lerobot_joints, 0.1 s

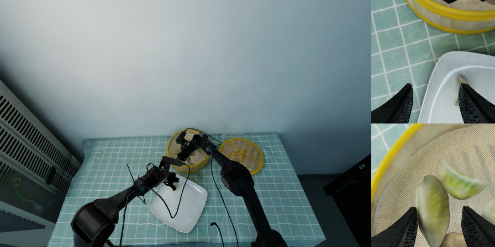R joints 26 141 -121 26 55 -42, 465 37 46, 13 48 -87, 85 -50 -15, 43. L joints -36 93 -57 17 35 -30, 319 106 106, 43 -6 -90, -30 -95 -8, 44. Camera -80 -1 950, 66 0 -75, -3 -100 -3
{"right_j1.pos": 26.3, "right_j2.pos": 141.3, "right_j3.pos": -120.7, "right_j4.pos": 25.8, "right_j5.pos": 54.8, "right_j6.pos": -41.6, "right_grip.pos": 43, "left_j1.pos": -36.3, "left_j2.pos": 92.9, "left_j3.pos": -57.1, "left_j4.pos": 16.5, "left_j5.pos": 34.7, "left_j6.pos": -29.9, "left_grip.pos": 45}

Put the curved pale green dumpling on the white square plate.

{"right_j1.pos": 26.8, "right_j2.pos": 141.3, "right_j3.pos": -120.6, "right_j4.pos": 25.6, "right_j5.pos": 54.4, "right_j6.pos": -41.0, "right_grip.pos": 35, "left_j1.pos": -36.3, "left_j2.pos": 92.9, "left_j3.pos": -57.1, "left_j4.pos": 16.5, "left_j5.pos": 34.7, "left_j6.pos": -29.9, "left_grip.pos": 46}
